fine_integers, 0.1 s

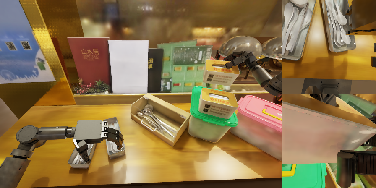R 763 -514 417, 43 74 -52, -79 58 17, 45, tips -58 -64 137, -70 -117 137, -43 -129 132, -6 -90 62. L 368 186 160, -20 5 -98, 62 -77 -17, 122, tips -62 50 146, -90 184 128, -69 212 122, -11 105 32. Base. Camera 53 -1 706, 81 0 -58, 1 -100 0
76257,-51387,41729,-8990,20129,7224,4464,-5779,-6426,13699,-7012,-11728,13709,-4324,-12891,13216,-577,-8962,6234,36822,18639,16038,-28352,-10233,2591,12167,-6174,4956,14606,-9006,18440,12814,-6942,21222,12247,-1116,10457,3178,0,0,0

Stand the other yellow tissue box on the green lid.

76194,-51489,38152,-8602,20637,7934,1011,-5804,-6459,13692,-7034,-11771,13733,-4343,-12930,13239,-571,-8977,6284,36811,18617,16035,-28353,-10237,2576,12393,-6186,4993,14600,-8960,18365,12831,-6902,21158,12275,-1102,10455,3224,3,7,4
